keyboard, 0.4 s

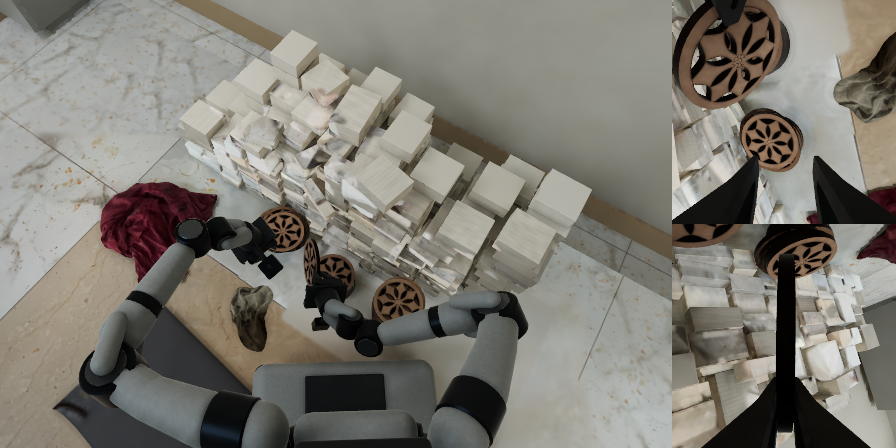R -34 1107 352, -27 53 80, -95 -27 -15, 9. L -157 1035 389, 29 96 4, -75 26 -60, 35. Camera 1382, 1 91 41, 100 -1 0

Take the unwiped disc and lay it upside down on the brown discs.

R> a4 r5 s2 i3 q5 l4 x9
